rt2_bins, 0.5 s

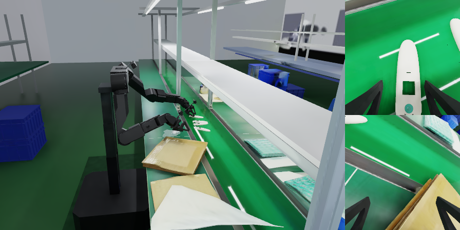R 445 -226 104, 80 -1 -60, 29 -87 39, 99. L 638 323 17, 63 -28 -72, -41 -91 0, 64. Camera 139 -1820 810, 13 93 -34, 99 -13 0

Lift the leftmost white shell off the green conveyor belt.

0 128 128 128 128 128 128 3 121 131 121 135 142 128 93
